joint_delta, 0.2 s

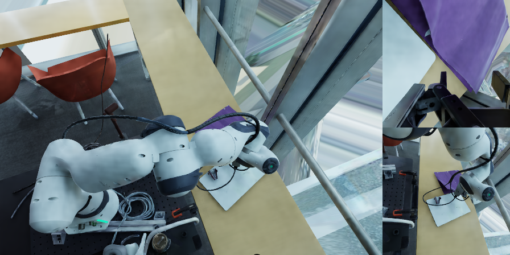R joints -13 65 16 -80 47 141 -25, 729 107 84, 19 66 -73, 28 68 68, 60. Camera 290 -291 1107, 17 48 -86, 94 -33 0

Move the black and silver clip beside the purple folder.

R581319422223553672706499
